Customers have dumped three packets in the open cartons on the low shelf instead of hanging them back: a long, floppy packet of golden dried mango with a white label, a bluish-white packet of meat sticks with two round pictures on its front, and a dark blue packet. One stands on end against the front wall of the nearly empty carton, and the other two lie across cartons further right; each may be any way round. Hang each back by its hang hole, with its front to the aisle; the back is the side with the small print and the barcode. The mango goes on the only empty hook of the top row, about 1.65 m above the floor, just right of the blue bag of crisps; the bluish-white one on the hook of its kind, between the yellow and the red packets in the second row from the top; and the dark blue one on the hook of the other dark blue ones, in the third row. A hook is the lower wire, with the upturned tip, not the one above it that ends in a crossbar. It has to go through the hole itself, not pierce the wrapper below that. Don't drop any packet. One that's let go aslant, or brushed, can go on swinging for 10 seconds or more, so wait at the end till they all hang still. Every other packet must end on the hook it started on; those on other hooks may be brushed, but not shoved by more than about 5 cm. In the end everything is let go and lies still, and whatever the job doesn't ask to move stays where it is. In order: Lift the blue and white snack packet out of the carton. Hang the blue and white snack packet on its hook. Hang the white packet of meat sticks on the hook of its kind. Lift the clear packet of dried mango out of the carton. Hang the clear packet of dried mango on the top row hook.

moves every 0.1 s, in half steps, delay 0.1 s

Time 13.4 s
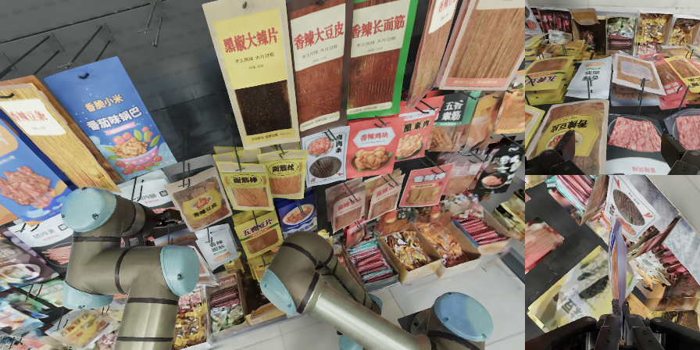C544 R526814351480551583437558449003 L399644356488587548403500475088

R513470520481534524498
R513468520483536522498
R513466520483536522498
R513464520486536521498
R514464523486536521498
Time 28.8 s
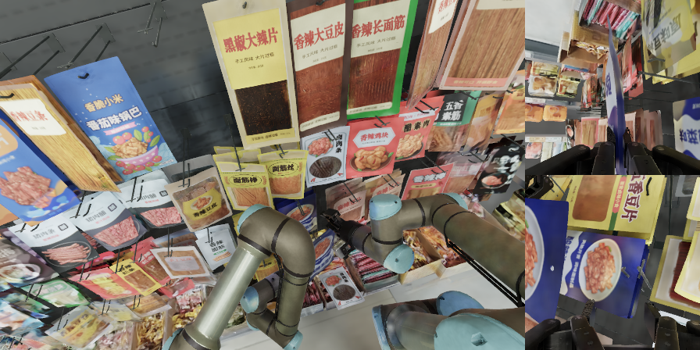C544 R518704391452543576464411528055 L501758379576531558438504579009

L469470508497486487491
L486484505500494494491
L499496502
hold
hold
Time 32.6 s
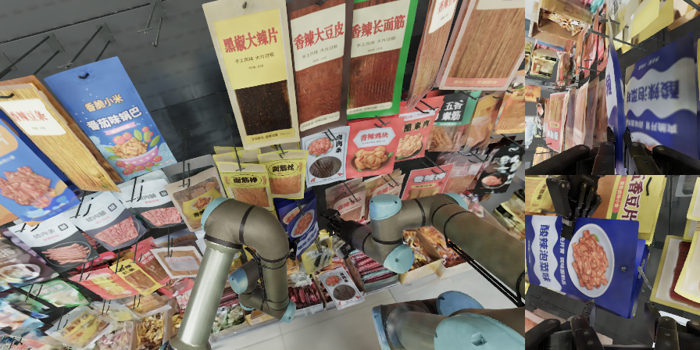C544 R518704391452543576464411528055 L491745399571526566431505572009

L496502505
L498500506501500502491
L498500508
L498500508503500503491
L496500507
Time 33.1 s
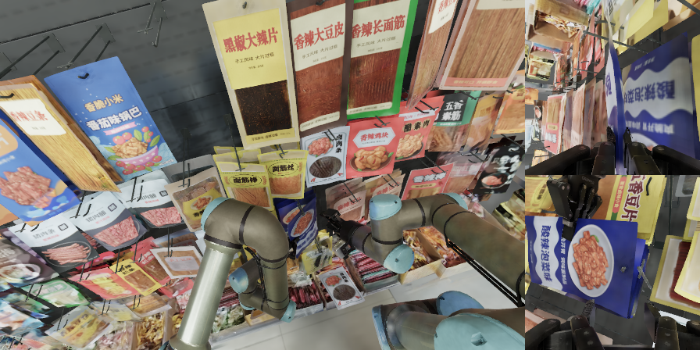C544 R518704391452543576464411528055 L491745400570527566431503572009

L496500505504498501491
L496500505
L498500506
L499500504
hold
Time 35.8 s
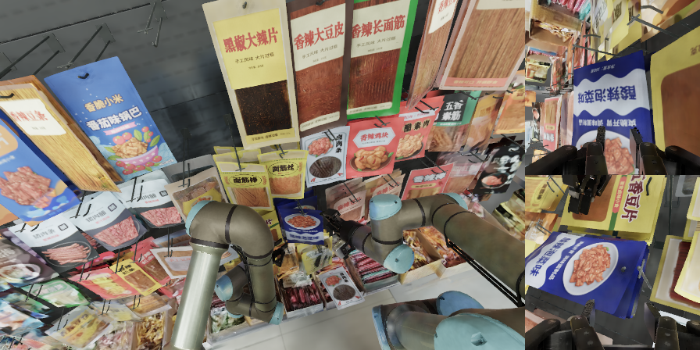C544 R518704391452543576464411528055 L477745394569526568430500571028

L507462452500500500526
L508462450500500500525
L507464452501500498512
L504476470
L503488488
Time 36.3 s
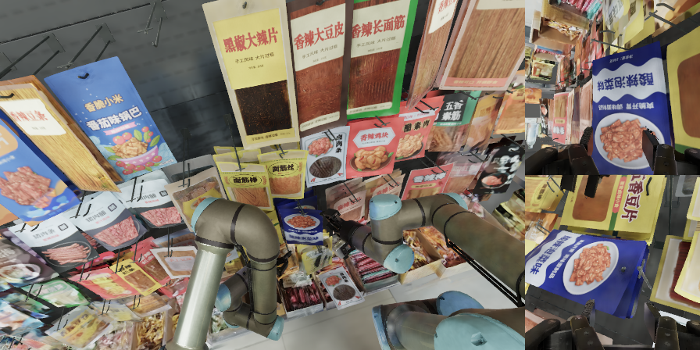C544 R518704391452543576464411528055 L478737383569526568430500571054

hold
hold
hold
hold
hold
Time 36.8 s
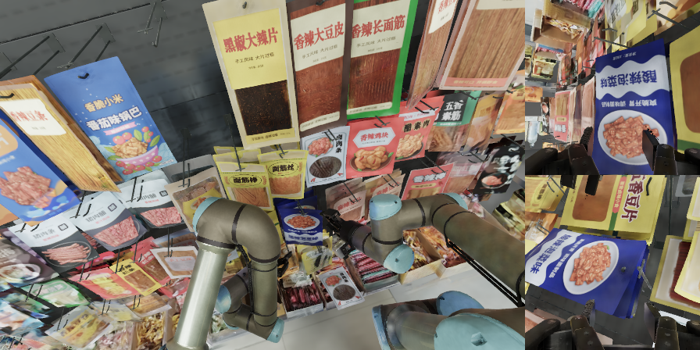C544 R518704391452543576464411528055 L479736383569526568430500571054

hold
R498500499501500496500
R493496494503496490500
R483488485508492479500
R476480473510486470500
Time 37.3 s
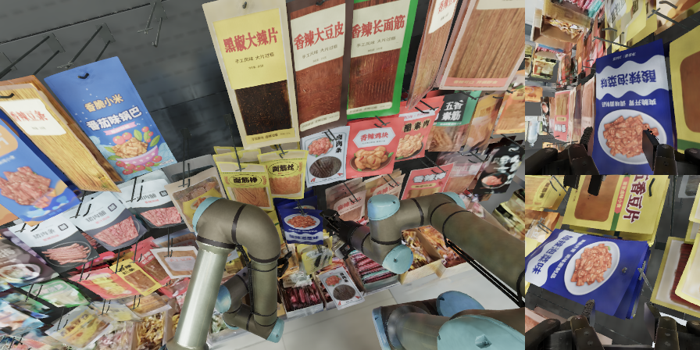C544 R518704390453545576460412527055 L479736383569526568430500571054

R467472462516480459500
R463464453520476451500
R462452442526472445500
R465442432529470440500
R468432421533466434500
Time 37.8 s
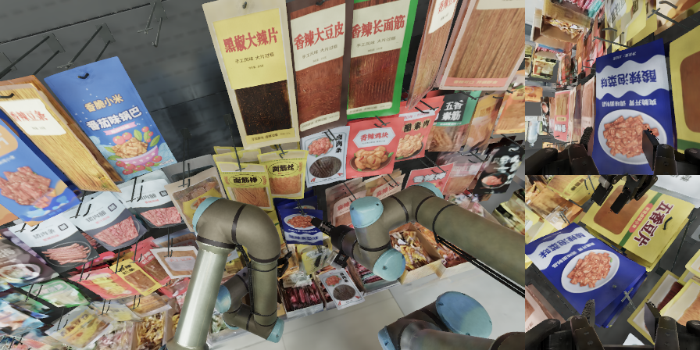C544 R510697380457550575429430506055 L479736383569526568430500571054

R472422413535464433500
R480412407538462432500
R489404406540464432500
R499398404541464433500
R509392407542466437500
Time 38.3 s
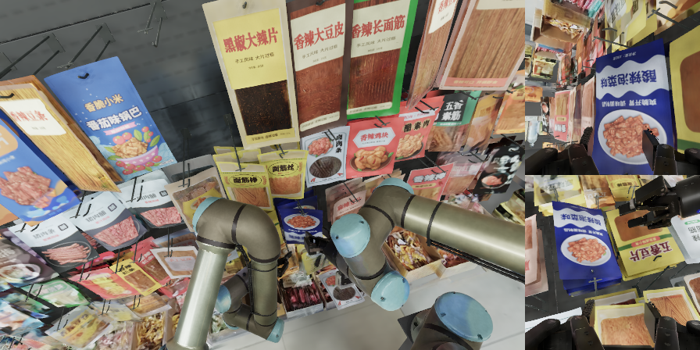C544 R506679361462549578407479469055 L479736383569526568430500571054

R516390411543468441500
R521392417542470447500
R527400426538474454500
R529410440532478461500
R526424451527484468500
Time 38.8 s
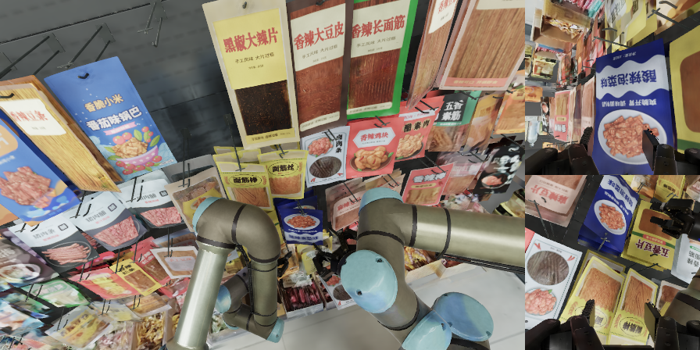C544 R510655342463540584419531450055 L479736383569526568430500571054

R520442464521488477500
R512464478514492487500
R507484491506496493500
R502494499
hold
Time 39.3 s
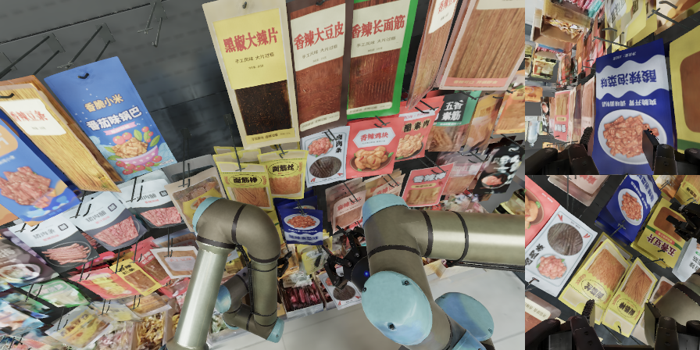C544 R513646336462534586429548449055 L479736383569526568430500571054

hold
hold
L504506501498500501500
L514526510493498502500
L530556519486498506500
L548592528479496509500
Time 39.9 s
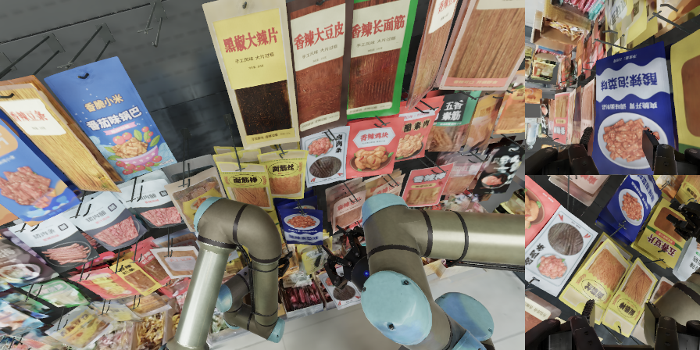C544 R513646336462534586429548449055 L480739384568528567430501571054

L564622530473496515500
L579648530469494521500
L589670525468494526500
L594688513469492531500
L598702500469492537500
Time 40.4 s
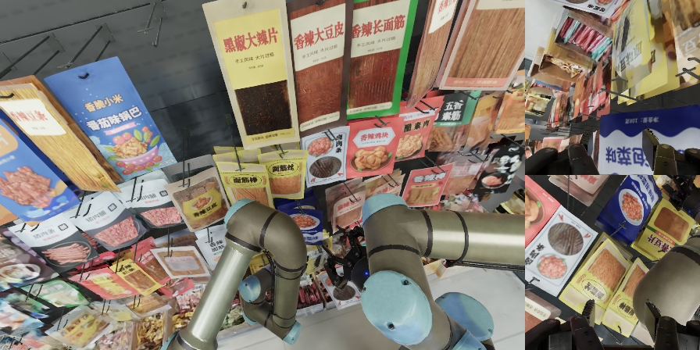C544 R513646336462534586429548449055 L496768390560551562426506567054

L596708483473494544500
L592708467478494550500
L583702455485496554500
L576690444493498556500
L567674440501502556500
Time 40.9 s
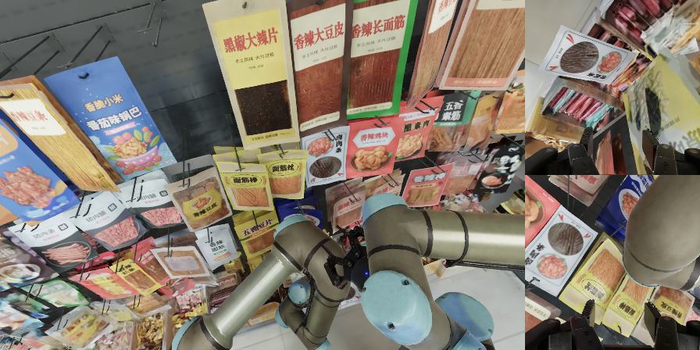C544 R513646336462534586429548449055 L515810386536577553423492563054

L558654433509504557500
L552632433516508554500
L547610434521510551500
L544592438525514546500
L539572440526514540500
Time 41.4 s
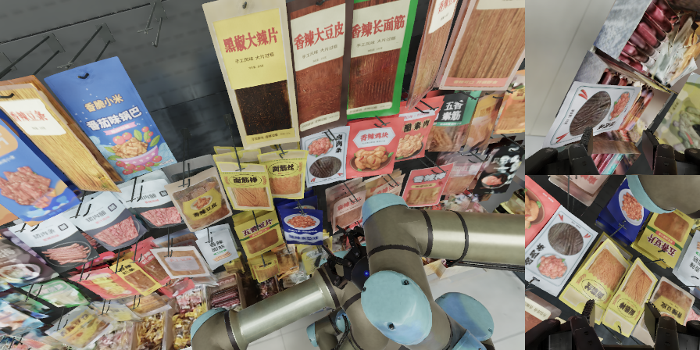C544 R513646336462534586429548449055 L530844371501580560438453563054

L538556446528516535500
L534542453526516528500
L529532462521516522500
L521522470516512517500
L512512480509506511500
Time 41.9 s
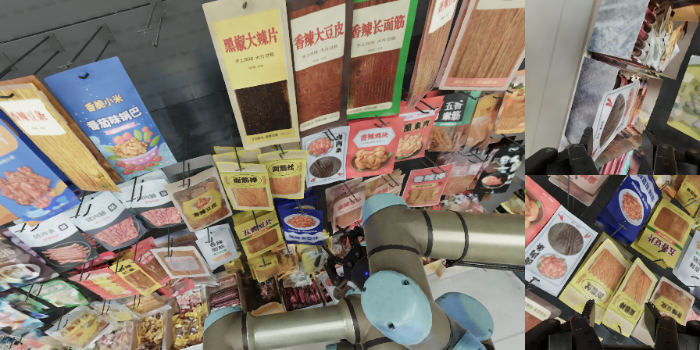C544 R513646336462534586429548449055 L539855361492566575459429558054

L503506490505502504500
L497504497
hold
L496502499
hold
